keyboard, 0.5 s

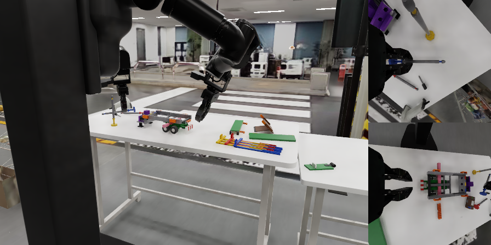R 76 327 1242, -36 91 21, 50 0 86, 20. L -354 348 1515, -5 96 26, -36 -26 90, 11. Camera 412, 0 27 96, 100 0 0

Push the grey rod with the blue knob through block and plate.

L> d12 r35 s1 k1 q4 l9 x11
